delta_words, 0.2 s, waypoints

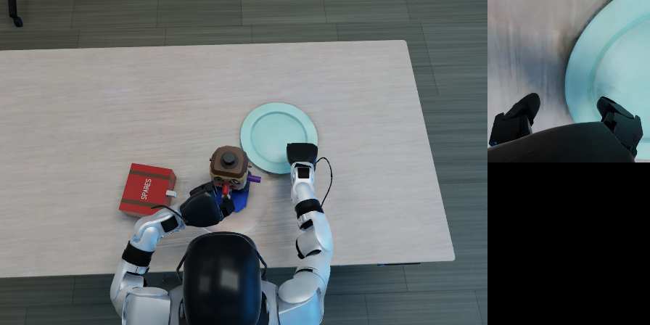R 154 1032 357, 1 100 -9, -21 9 97, 70, tips -13 42 132, -18 123 131, -47 40 57. L -64 917 233, 24 76 61, 97 -23 -9, 31, tips 3 65 123, 3 104 129, 45 46 56. Camera 1064, 0 94 34, 100 -1 0

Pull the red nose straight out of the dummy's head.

R right 0 tipaway 0 close 4i500501500 L right 6 down 2 away 1 tipaway 4 cw 1 tipleft 5 close 4t500499500i500501500
